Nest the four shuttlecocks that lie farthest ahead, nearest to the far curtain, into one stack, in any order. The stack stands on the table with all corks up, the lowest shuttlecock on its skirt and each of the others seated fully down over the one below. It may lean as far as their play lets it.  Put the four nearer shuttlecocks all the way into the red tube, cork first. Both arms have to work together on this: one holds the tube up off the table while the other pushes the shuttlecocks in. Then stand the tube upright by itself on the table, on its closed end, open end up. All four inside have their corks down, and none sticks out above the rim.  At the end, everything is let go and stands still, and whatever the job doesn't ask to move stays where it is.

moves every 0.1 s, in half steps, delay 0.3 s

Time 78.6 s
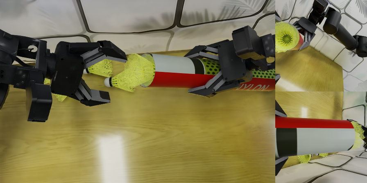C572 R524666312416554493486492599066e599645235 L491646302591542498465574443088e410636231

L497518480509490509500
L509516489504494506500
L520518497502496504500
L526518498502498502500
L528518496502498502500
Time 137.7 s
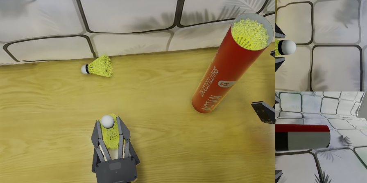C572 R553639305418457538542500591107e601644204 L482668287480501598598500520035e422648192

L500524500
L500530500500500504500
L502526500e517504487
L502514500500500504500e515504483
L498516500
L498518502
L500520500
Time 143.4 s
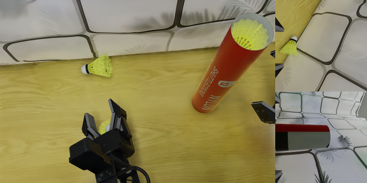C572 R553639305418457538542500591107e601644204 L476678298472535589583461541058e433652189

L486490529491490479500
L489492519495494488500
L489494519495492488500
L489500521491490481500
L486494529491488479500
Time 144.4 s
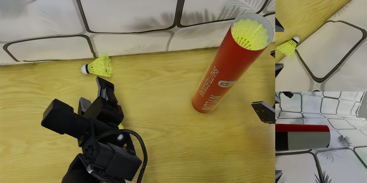C572 R553639305418457538542500591107e601644204 L471678309474558577559446560058e438654197

L490506525491486481500
L489508523491486481500e506502536
L489512523487484477500e504500540
L489506521491488483500
L491508521491486483500
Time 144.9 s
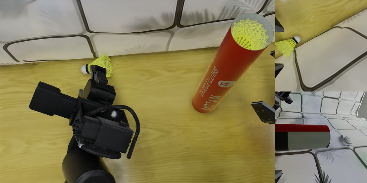C572 R553639305418457538542500591107e601644204 L469679315477569569541443571058e444656203

L493518518489484479500
L493512518491486481500e496498536
L493512514491486483500e484496537
L495512516493488484500
L497514514493490484500
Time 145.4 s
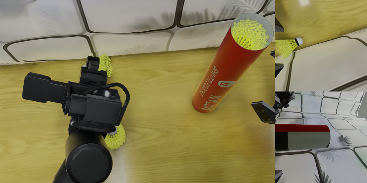C572 R553639305418457538542500591107e601644204 L468682319483579559521445580058e447656210

L497512508493492488500
L495510508493492490500e482494527
L499512508493490488500e476492530
L495510510495492490500
L500510506495494490500
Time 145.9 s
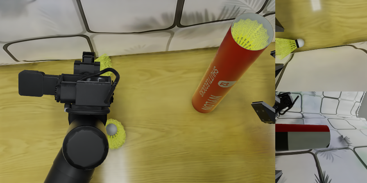C572 R553639305418457538542500591107e601644204 L468685322489585552506448585058e447655216

L496510506495494490500
L498508506496494492500e477492521
L496508506498494492500e469490524
L496506506498498496500
L498508504498498494500
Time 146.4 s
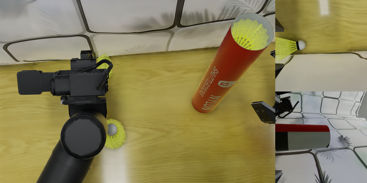C572 R553639305418457538542500591107e601644204 L468688324494588548495452588058e445654221

L498510504496496494500
L498510504496496494500e481492517
L500508504498496492500e475490520
L494506506498496494500
L498510504498496494500
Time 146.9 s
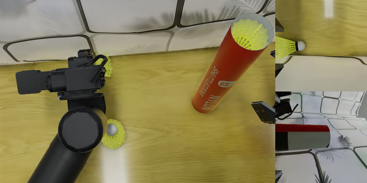C572 R553639305418457538542500591107e601644204 L468690325497589545489455589058e442653224

L498510504498496494500
L500506502e481490515
Le477490515
L496498502
hold
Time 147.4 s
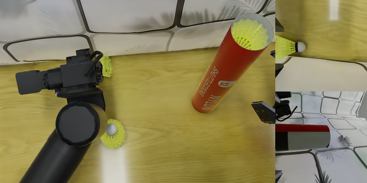C572 R553639305418457538542500591107e601644204 L468692326501590543484458589058e439652227

hold
hold
L498510504500496500492
L499520510500492500492
L503526512498492498494
L501522512498494500500e501494520
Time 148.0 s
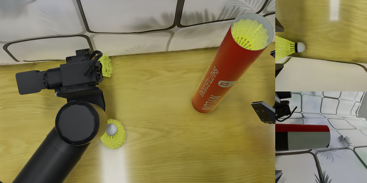C572 R553639305418457538542500591107e601644204 L467693327500590543483457589056e437650229

L499520510e493492518
L499516510
L498518506
L500516506
L502514506e493494510
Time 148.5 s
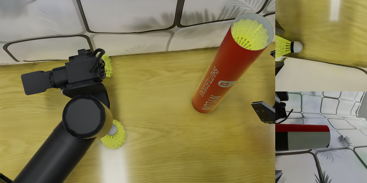C572 R553639305418457538542500591107e601644204 L467698329499590543479458588051e438650232

L502512506e489492513
L496508506
L498508504
L498510504
L500510504
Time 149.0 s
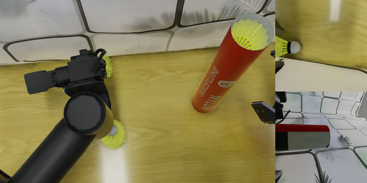C572 R553639305418457538542500591107e601644204 L468701331499590543479458588051e438649234

L502510504
L500508504e493494508
L500510504e491494511
L496508506
L498510504
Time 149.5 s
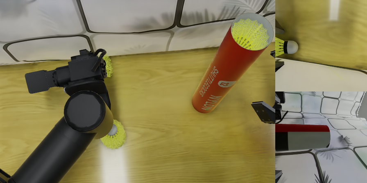C572 R553639305418457538542500591107e601644204 L468703332499590543479458588051e438649235

L500510504
L502510504
L502506504
hold
Le492496506
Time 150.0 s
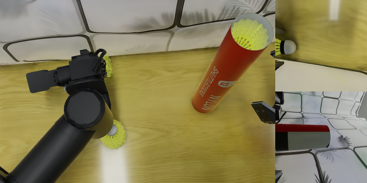C572 R553639305418457538542500591107e601644204 L467706333498590543479458588051e437648236

Le492496506
hold
hold
hold
hold
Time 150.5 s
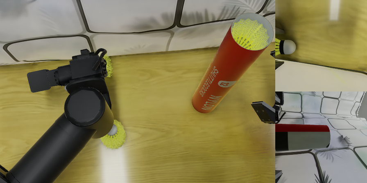C572 R553639305418457538542500591107e601644204 L467706333498590543479458588051e437647237

L502502498500500498482
L500500500500500498482
L498500500500500500487
hold
hold
hold
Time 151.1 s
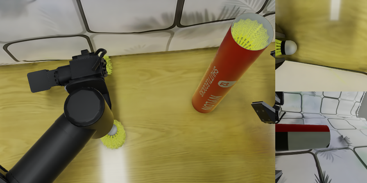C572 R553639305418457538542500591107e601644204 L468706333499590543479458588036e437647237

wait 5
L500484494504502506500
L499466490507506512500
L503454484513512519500
L503448480518516527500
L506450472520520529500
L506452470520520529500
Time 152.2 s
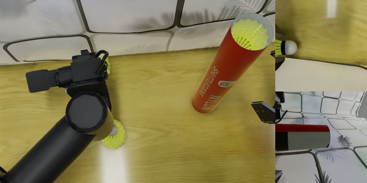C572 R553639305418457538542500591107e601644204 L467702332494589546484454587035e435647236

L506456466520518529500
L510458461520520527500
L509462459520520527500
L507464457522518529500
L511466455522518529500e486506463
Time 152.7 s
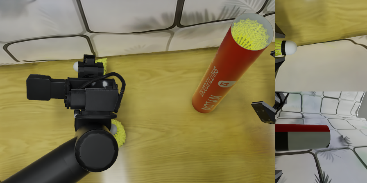C572 R553639305418457538542500591107e601644204 L467688326481575564512437577035e427646232

L513468453520516527500e489510457
L513472451518514529500
L515472451520514529500
L517474453520514531500
L517476453518512531500e503512446
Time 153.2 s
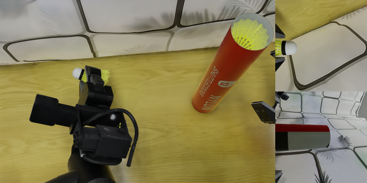C572 R553639305418457538542500591107e601644204 L469677316475554580540430559035e422647224

L514484461514508525500e508514443
L508492467509504519500
L508486475511504517500
L509490479509504515500e508508463
L509494477507504518500e511508453
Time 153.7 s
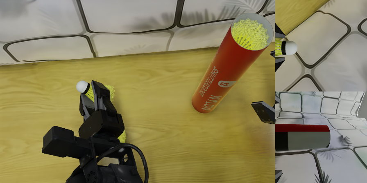C572 R553639305418457538542500591107e601644204 L472670305472531591564436542035e422649214

L508492475507504518500
L510488475509504519500
L507492484507504514500e508504467
L509496481507504516500e511504459
L509492477509502519500
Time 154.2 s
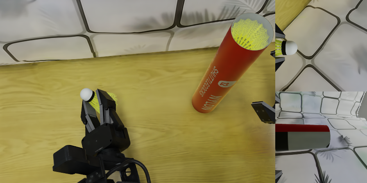C572 R553639305418457538542500591107e601644204 L474667300472519594575443534035e423650207

L511492477509504519500
L507496486505502514500
L507498486505502514500e510502469
L509496485507504518500e512502463
L505500482505502518500
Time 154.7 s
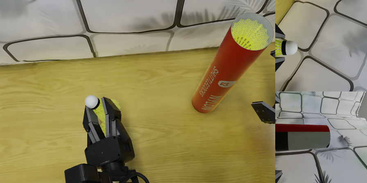C572 R553639305418457538542500591107e601644204 L477664295474507596585454527035e424650201

L505496486505502516500
L503498492505502510500
L503500492505502510500e507500480
L505498490505502514500e508500475
L503500488503502514500
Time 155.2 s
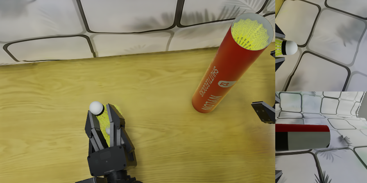C572 R553639305418457538542500591107e601644204 L479662292476498597591464522035e425650197

L503498492505502512500
L503498492505502512500
L504500494505502510500
L505500492505502512500e503498486
L505498492505504516500e503498484
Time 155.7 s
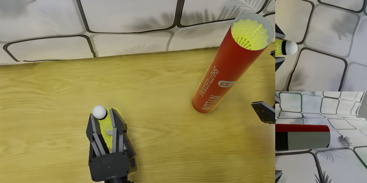C572 R553639305418457538542500591107e601644204 L480661290479491597594473518035e425650194

L503500492505502516500
L503498492507502516500
L504500494505502514500
L504502494505504518500
L505502492509508521500
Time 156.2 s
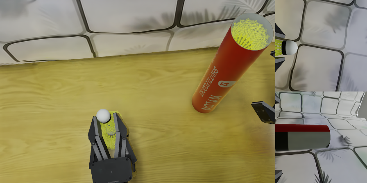C572 R553639305418457538542500591107e601644204 L482660288483484597598483514035e424649192

L505502492509508523500
L502502496505504514500
hold
hold
hold
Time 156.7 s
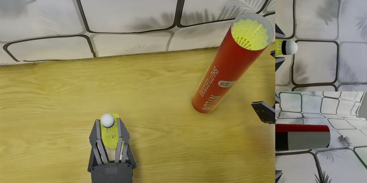C572 R553639305418457538542500591107e601644204 L483660286491476597600499509035e422648192

L502512500
L502524502500500502500
L502530502
L500528502
L500518500
L502514500
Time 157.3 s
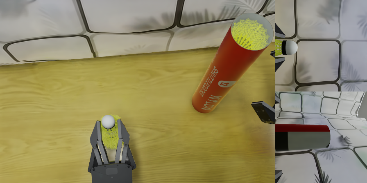C572 R553639305418457538542500591107e601644204 L483664286492475597600500509035e422648193

L502516500
L502520500e518506493
L500518500e518506493
L498518500
L500514502
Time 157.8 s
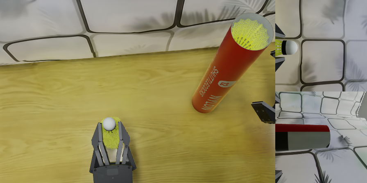C572 R553639305418457538542500591107e601644204 L483669287492475597600501508035e425650194

L500510502
L500508500
L500510500
L502510500
L502508500
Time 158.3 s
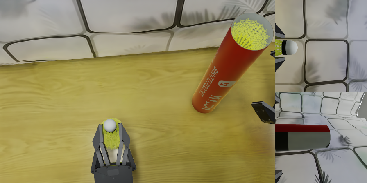C572 R553639305418457538542500591107e601644204 L483673287492475597600501509035e427651194

L502508500
L500508500
L500510502
L502510502e516504493
L502508500e516504493
